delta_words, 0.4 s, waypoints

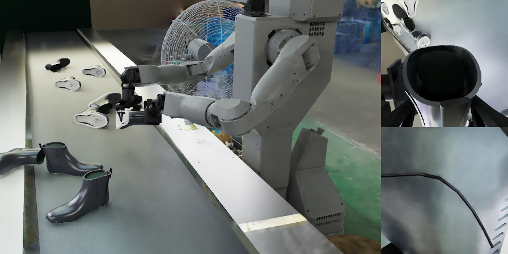R -292 675 1936, 0 88 -47, -83 -27 -50, 58. L -194 632 1869, -44 53 72, 4 82 -58, 59. Camera 854, 0 34 94, 100 0 0

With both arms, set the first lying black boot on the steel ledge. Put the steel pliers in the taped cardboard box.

R right 6 down 1 near 2 tipaway 0 close 40 L right 7 down 2 tipaway 1 tipleft 1 close 17
